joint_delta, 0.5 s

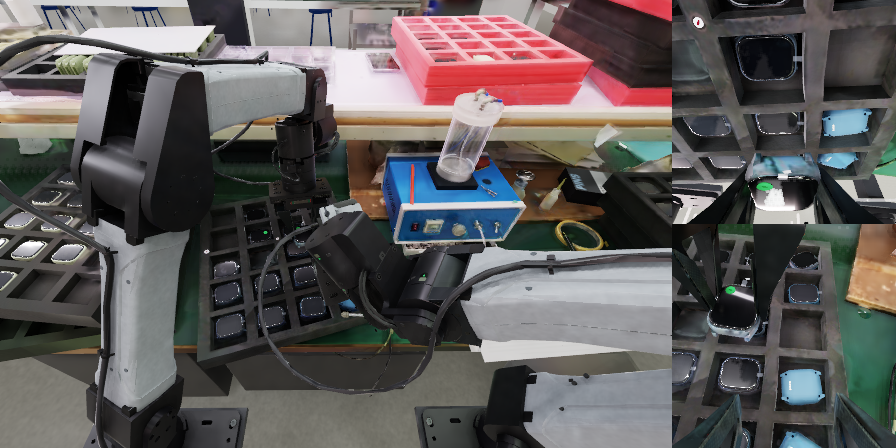R joints 59 68 31 -8 32 24, 232 -10 123, 76 25 -60, 35 -94 5, 55. L joints -26 121 106 -89 9 -37, 300 52 116, -30 -4 -95, 20 -98 -3, 37. Camera -62 2 516, 69 -2 -72, -1 -100 1

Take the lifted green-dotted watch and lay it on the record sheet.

R519558538553536524501 L498492507517506443493
